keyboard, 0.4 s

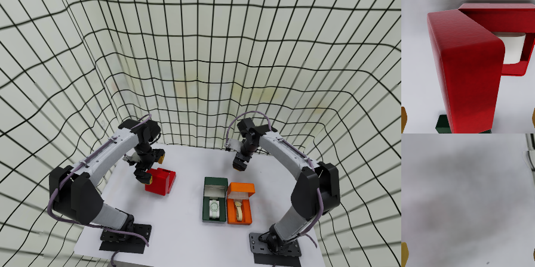R 213 662 430, -7 98 19, 43 -15 89, 93. L -187 631 336, 14 98 -14, 25 10 96, 94. Camera 793, 2 75 66, 100 -2 0

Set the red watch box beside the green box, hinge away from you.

L> d3 f24 s4
